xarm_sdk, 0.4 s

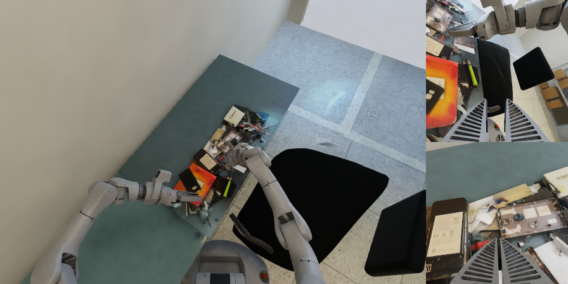R 700 -36 46, 46 33 -82, 60 -80 1, 1. L 425 99 185, 10 -83 -55, -53 -52 67, 31. Camera 73 11 1279, 50 2 -87, 1 -100 -1
right.set_servo_cartesian([699.6, -35.8, 46.2, 179.3, -34.5, 37.0])
right.set_gripper_position(10)
left.set_servo_cartesian([424.9, 99.2, 185.3, 129.5, -29.7, -15.0])
left.set_gripper_position(217)

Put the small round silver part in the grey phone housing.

right.set_servo_cartesian([737.0, -33.7, 49.4, 179.9, -35.6, 24.0])
right.set_gripper_position(0)
left.set_servo_cartesian([424.7, 99.0, 185.1, 129.4, -29.8, -14.9])
left.set_gripper_position(224)
